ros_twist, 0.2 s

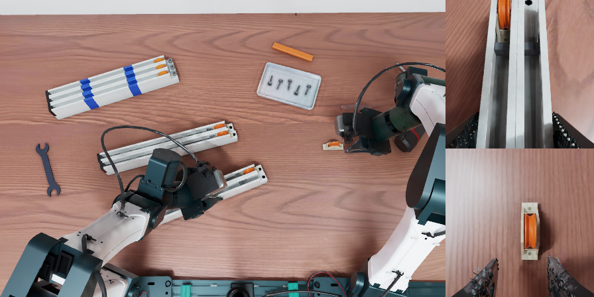R 344 -263 38, -5 49 -87, 100 2 -4, 35. L 229 65 41, 26 -66 -70, -93 -37 0, 42. Camera 21 10 900, 34 4 -94, 1 -100 -4

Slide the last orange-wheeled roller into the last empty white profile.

right_twist: {linear: {x: -0.002, y: 0.000, z: 0.000}, angular: {x: -0.01, y: -0.01, z: -0.01}}
right_gripper: {position: 0.034}
left_twist: {linear: {x: 0.000, y: 0.000, z: 0.000}, angular: {x: 0.00, y: 0.00, z: 0.00}}
left_gripper: {position: 0.000}
